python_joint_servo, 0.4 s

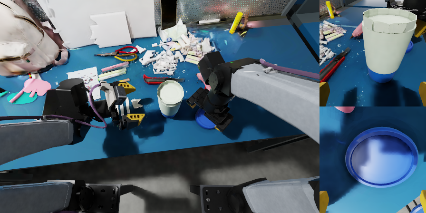R joints 16 93 56 -52 0 61, 260 -157 57, 2 0 -100, -71 -70 -1, 93. L joints 0 88 21 33 65 31, 282 78 113, 35 -91 -23, -94 -35 -1, 93. Camera 52 -5 572, 42 1 -91, 1 -100 -1
right.servo_j([0.282, 1.623, 0.981, -0.908, 0.007, 1.067])
right.gripper.move(0.093)
left.servo_j([-0.008, 1.535, 0.371, 0.580, 1.133, 0.549])
left.gripper.move(0.093)

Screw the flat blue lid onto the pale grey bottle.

right.servo_j([0.286, 1.631, 0.977, -0.925, -0.003, 1.084])
left.servo_j([-0.013, 1.544, 0.367, 0.583, 1.174, 0.540])
